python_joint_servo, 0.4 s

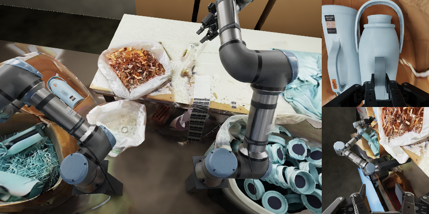R joints -93 -130 -41 -151 137 -50, 583 -273 365, -49 76 -42, 8 -44 -89, 64. L joints -35 -142 -91 -29 76 184, 566 772 -123, 27 -2 -96, -74 64 -22, 23. Camera -169 -45 998, 49 -2 -87, -4 -100 0
right.servo_j([-1.625, -2.264, -0.722, -2.627, 2.396, -0.879])
right.gripper.move(0.064)
left.servo_j([-0.610, -2.473, -1.588, -0.511, 1.327, 3.204])
left.gripper.move(0.023)

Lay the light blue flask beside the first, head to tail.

left.servo_j([-0.613, -2.517, -1.576, -0.474, 1.327, 3.202])
left.gripper.move(0.000)
